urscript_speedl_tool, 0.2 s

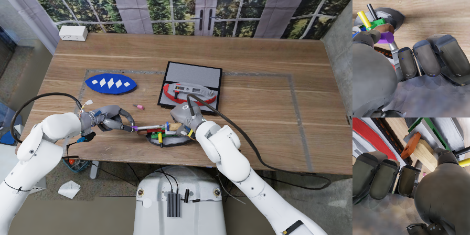R -5 734 305, 0 100 2, 12 2 -99, 25, tips -66 -147 226, -65 -183 227, -31 -144 132, -12 -150 119, 3 -158 114. L -173 714 290, 62 69 -36, -22 60 77, 16, tips -63 151 219, -63 177 220, -29 146 128, -12 151 120, 5 160 111. Camera 855, -1 91 42, 100 2 0

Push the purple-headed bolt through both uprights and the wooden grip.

speedl(in_tool([-0.002, 0.000, -0.041, -0.06, 0.01, 0.00]), a=5) # right
rq_move(255) # right
set_thumb([0.000, 0.000, 0.000]) # right
set_index([0.000, 0.000, 0.000]) # right
set_middle([0.000, 0.000, 0.000]) # right
set_ring([0.000, 0.000, 0.000]) # right
set_little([0.000, 0.000, 0.000]) # right
speedl(in_tool([0.004, -0.001, -0.008, 0.04, -0.10, 0.01]), a=5) # left
rq_move(255) # left
set_thumb([0.000, 0.000, 0.000]) # left
set_index([0.000, 0.000, 0.000]) # left
set_middle([0.000, 0.000, 0.000]) # left
set_ring([0.000, 0.000, 0.000]) # left
set_little([0.000, 0.000, 0.000]) # left
